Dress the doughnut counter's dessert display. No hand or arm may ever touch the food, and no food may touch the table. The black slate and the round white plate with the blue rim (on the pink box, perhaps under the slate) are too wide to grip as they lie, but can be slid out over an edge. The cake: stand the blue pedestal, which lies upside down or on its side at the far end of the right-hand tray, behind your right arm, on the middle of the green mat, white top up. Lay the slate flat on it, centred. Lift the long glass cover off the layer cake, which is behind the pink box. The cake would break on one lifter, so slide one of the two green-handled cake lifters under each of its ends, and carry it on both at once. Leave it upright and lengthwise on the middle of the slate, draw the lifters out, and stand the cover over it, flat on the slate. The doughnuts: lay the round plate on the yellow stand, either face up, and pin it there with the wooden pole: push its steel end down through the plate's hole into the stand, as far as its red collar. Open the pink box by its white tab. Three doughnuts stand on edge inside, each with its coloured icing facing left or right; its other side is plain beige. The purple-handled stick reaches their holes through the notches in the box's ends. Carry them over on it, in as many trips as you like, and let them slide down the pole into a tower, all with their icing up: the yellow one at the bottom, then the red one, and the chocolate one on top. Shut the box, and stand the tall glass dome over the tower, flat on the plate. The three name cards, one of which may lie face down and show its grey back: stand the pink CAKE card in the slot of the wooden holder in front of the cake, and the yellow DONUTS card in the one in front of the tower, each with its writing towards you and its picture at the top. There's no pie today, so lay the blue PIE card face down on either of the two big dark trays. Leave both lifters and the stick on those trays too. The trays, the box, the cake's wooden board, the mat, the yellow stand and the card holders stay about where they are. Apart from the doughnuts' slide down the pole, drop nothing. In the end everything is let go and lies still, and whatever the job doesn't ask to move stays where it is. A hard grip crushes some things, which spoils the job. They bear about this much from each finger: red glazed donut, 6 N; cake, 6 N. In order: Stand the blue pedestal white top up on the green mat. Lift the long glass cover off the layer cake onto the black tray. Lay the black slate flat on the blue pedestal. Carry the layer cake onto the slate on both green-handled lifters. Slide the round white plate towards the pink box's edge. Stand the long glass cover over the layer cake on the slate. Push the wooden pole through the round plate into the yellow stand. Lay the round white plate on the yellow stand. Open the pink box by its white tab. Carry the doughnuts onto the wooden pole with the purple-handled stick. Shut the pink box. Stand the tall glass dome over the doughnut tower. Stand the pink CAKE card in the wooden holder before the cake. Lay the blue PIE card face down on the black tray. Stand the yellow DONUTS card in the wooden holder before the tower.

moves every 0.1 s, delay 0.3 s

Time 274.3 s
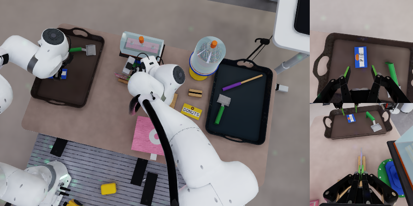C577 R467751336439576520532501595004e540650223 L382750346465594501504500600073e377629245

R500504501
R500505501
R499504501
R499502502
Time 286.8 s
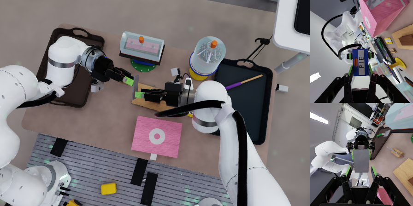C577 R481706307403518517523589540073e566630196 L481702315588500453522589541054e386635256

R494501502
R495500502
R497500501
hold
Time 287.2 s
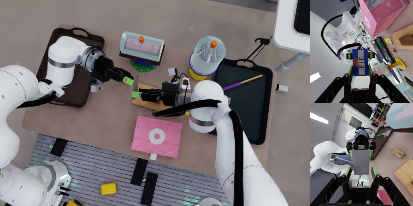C577 R479707307403518517523589540073e565630197 L481702315588500453522589541054e386635256

R500500500501500500460
R500500500501500500460
R500500500500501500460
R500500500500501500460
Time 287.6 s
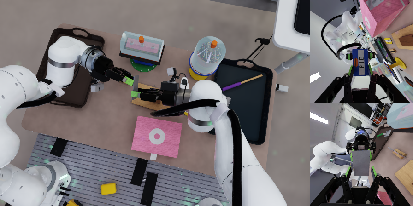C577 R478707307403518517523588541071e564630197 L481702315588500453522589541054e386635256

R500500500500500500460
R500500500500500500460
R500500500500500500460
hold
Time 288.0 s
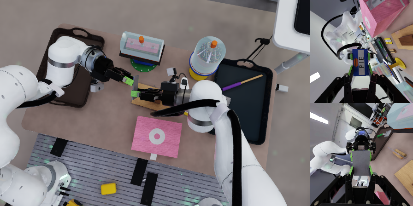C577 R478707307403517517523588541055e564630197 L481702315588500453522589540054e386635256

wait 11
L500500500500500500519
L500500500500500500519
L500500500500500500519
L499500500499500500512
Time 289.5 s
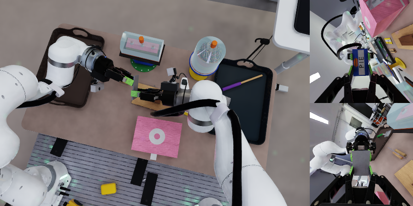C577 R478707307403517517523588541055e564630197 L481702315588500453522589541054e386635256

L496500502
L494500503
L489500506
L485501507
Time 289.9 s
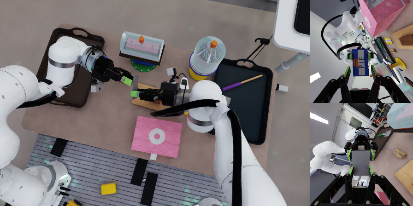C577 R478707307403517517523588541054e564630197 L481702315588499453522589541073e386635256

L482501509
L483500508
L487500507
L493501503
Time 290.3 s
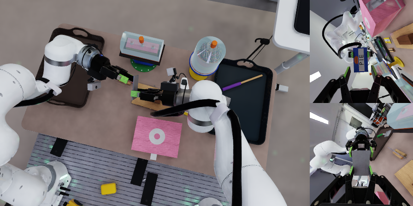C577 R478707307403517517523588541054e564630197 L478702317588499453522589540073e385636257

L494501503
L493501503
L491500504
L492501503
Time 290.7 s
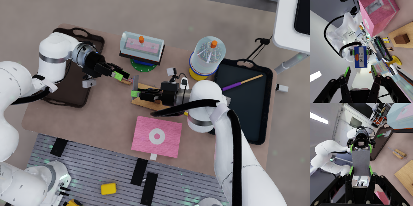C577 R478707307403517517523588541054e564630197 L472702320588499453522589540073e384636259

L495501502
L495501502
L493500503
L495500502
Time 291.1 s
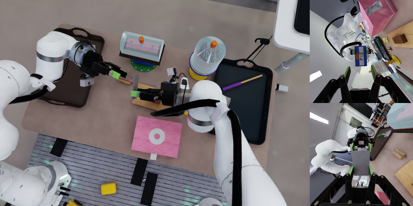C577 R478707307403517517523588541054e564630197 L470702321588499453522589540073e383636259

L497501501
hold
hold
hold
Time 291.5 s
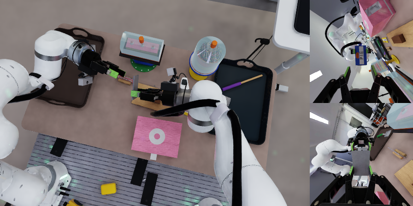C577 R478707307403517517523588541054e564630197 L468702322588499453522589540073e383637260

hold
R504501499499501499490 L503502499502501501500
R508503499499501497490 L506504497504501501500
R516505496497502495490 L514509495507503503500
R521506494496503494490 L518513493509504504500
R528509492495504492490 L524515493511505506500
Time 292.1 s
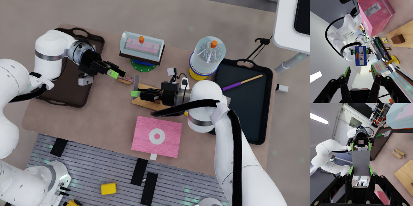C577 R479707307403519517524588540054e565630197 L469703322588500452522588542073e383637260

R531511492494504490490 L527517492513505506500
R532511492494504490490 L528518491514506506500
R531510492494504491490 L527518491513506506500
R531511491494504491490 L526519492513506506500
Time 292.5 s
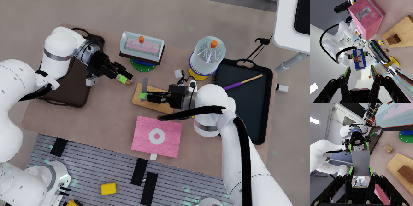C577 R488711306407530520535587534054e568629192 L477708319584513448520583553073e387637259

R531511492495504490490 L526519492514505506500
R531511492495505490490 L527518492514505506500
R531511491494505490490 L527518491513506506500
R532511491494504490490 L526518492513506506500
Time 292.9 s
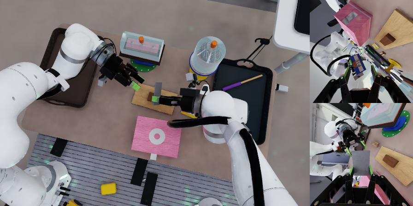C577 R500715303412542523547585525054e572628185 L487715316578529445518574565073e391638258

R532510492494504491490 L527519493514506506500
R532511492494504491490 L527518492514505506500
R531511491494504490490 L527517492513505506500
R531510492494505490490 L526518493513505506500
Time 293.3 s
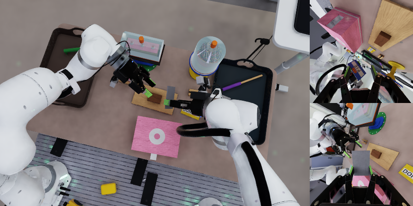C577 R515720300422558524562577514054e575627178 L500724311569549446519559578073e397639256

R531510492495505490490 L526518493513506506500
R532511492495504491490 L527517492514506506500
R531511491494504491490 L527517492514505507500
R531511492494505490490 L527517493513505507500
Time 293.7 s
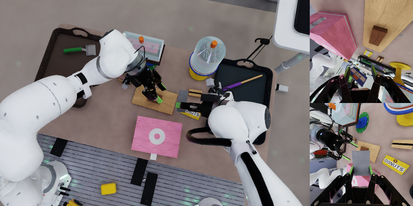C577 R529725297433571524573568503054e577627174 L511731308559565452522544587073e403640254

R531510491494505490490 L527517493513506506500
R531510492494504490490 L527518495513505506500
R532510492494504491490e493500497 L527518494514505506500
R531511492494504491490 L527517493514505506500
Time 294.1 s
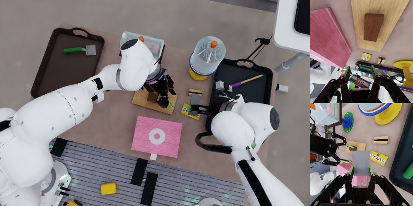C577 R542730294446581521582557493054e577627171 L523738304548579462527528592073e411643252

R530511493495504490490 L527516493514505506500
R531512493494505490490 L523515495512505505500
R531511493494505490490 L520512496510504505500
R532511493494504490490 L513508499507502503500
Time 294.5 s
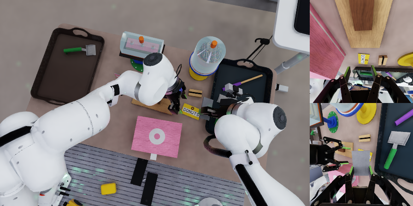C577 R556734291459589517588544484054e575627170 L534746300538589475533512594073e419648249

R531510494495504490490 L509505500505501502500
R531510494495504491490 L503502500
R531511493494505491490
R531511493494505490490
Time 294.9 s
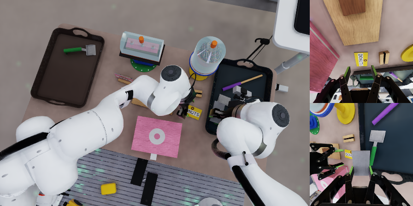C577 R568739288472595512592531476054e574627171 L542751298532593484538502592073e426653247

R531510494494504490490
R529512494495504491490
R527514495495504492490
R518520497497502494490
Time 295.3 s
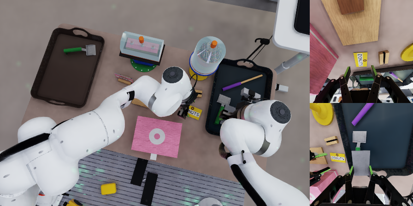C577 R582743285486599506593515467054e573627174 L542751298531594486538501592073e426654246

R512522499498501496490
R506516500
R503512501
R500511501
